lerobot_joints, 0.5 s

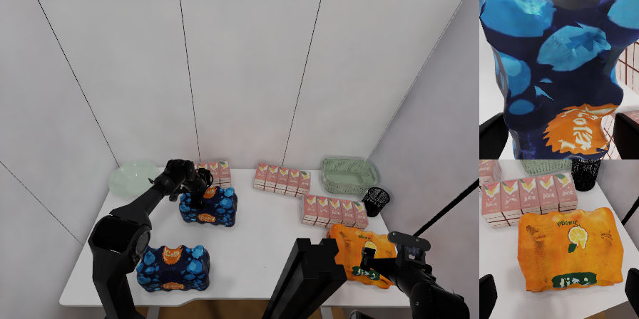R joints -23 26 -41 4 65 -6, 139 -348 274, 68 -20 -71, -29 -96 -1, 99. L joints -16 104 -83 -11 52 -93, 409 153 162, 27 -23 -93, 95 -10 30, 82. Camera -115 51 891, 70 -2 -72, 0 -100 3
{"right_j1.pos": -23.4, "right_j2.pos": 25.6, "right_j3.pos": -41.4, "right_j4.pos": 4.2, "right_j5.pos": 64.9, "right_j6.pos": -6.3, "right_grip.pos": 99, "left_j1.pos": -16.4, "left_j2.pos": 103.7, "left_j3.pos": -83.3, "left_j4.pos": -10.7, "left_j5.pos": 52.5, "left_j6.pos": -93.4, "left_grip.pos": 82}

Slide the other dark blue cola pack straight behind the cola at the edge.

{"right_j1.pos": -23.4, "right_j2.pos": 25.6, "right_j3.pos": -41.4, "right_j4.pos": 4.2, "right_j5.pos": 64.9, "right_j6.pos": -6.3, "right_grip.pos": 100, "left_j1.pos": -10.8, "left_j2.pos": 91.1, "left_j3.pos": -63.5, "left_j4.pos": -10.6, "left_j5.pos": 50.8, "left_j6.pos": -92.9, "left_grip.pos": 42}
